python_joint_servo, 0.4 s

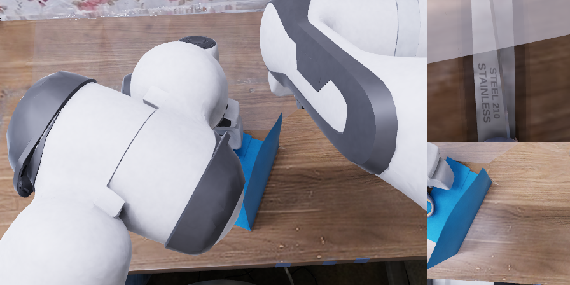R joints -26 -29 30 -144 16 117 39, 400 -199 347, 0 0 -100, 0 -100 0, 78. L joints -45 46 22 -104 -25 132 50, 534 5 13, -22 5 -97, -23 -97 0, 38. Camera 9 17 863, 54 -5 -84, -10 -100 0
right.servo_j([-0.447, -0.514, 0.525, -2.509, 0.279, 2.037, 0.675])
right.gripper.move(0.078)
left.servo_j([-0.781, 0.807, 0.378, -1.818, -0.443, 2.309, 0.877])
left.gripper.move(0.038)

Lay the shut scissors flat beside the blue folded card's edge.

left.servo_j([-0.811, 0.646, 0.423, -1.865, -0.369, 2.199, 0.836])
left.gripper.move(0.078)
